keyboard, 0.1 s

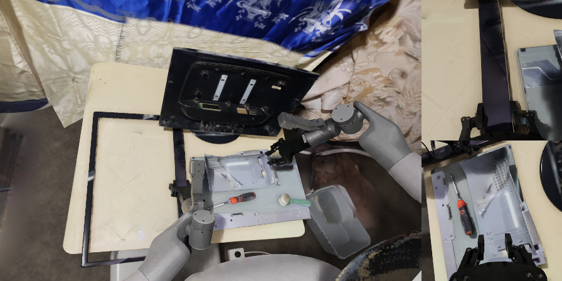R 442 702 302, -49 85 -20, 2 24 97, 31. L 168 855 225, -8 75 66, 99 2 10, 40. Camera 871, 28 87 41, 95 -31 0

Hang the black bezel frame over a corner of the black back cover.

L> a7 r6 w3 k1 j1 x40
